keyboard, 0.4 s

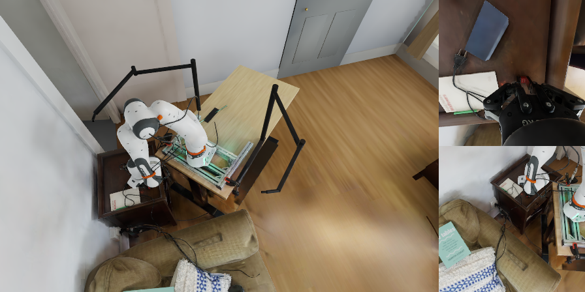R -482 1471 645, 0 100 0, 98 0 19, 21. Camera 1640, 0 83 56, 100 0 0

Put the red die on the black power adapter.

> x1
